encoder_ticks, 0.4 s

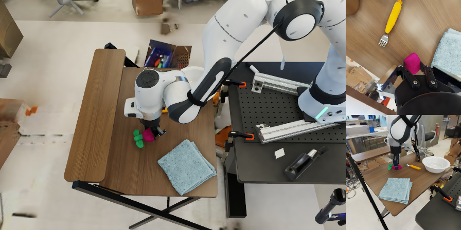R joints 4 47 9 -96 -13 144 -25, 661 155 57, 3 -1 -100, -72 69 -3, 51. Camera 546 689 1057, 3 -53 -85, -100 -6 0
2099,2580,2153,955,1896,3689,1759,51

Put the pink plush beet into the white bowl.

2087,2522,2169,917,1910,3649,1749,11
